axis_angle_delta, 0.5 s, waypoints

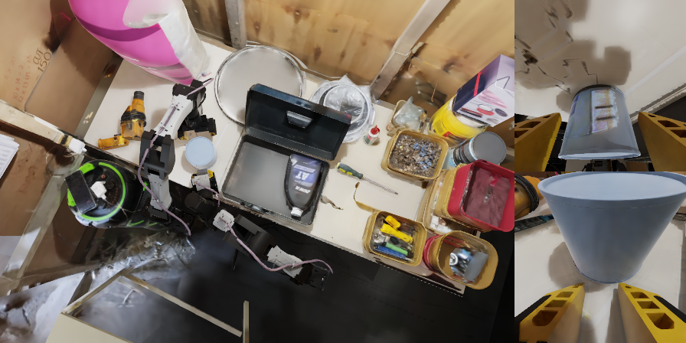R 206 216 13, 77 49 -41, 54 -84 0, 37. L 334 280 70, -28 -18 -94, 49 -87 2, 90. Camera 57 -75 1419, 17 7 -98, 37 -93 0

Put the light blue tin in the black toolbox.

right position: 2.0 0.3 0.4; rotation: 0.21 -0.58 -0.79 3.0; gripper: 3.6
left position: -0.5 0.0 -0.7; rotation: 0.57 0.82 -0.01 1.8; gripper: 8.8
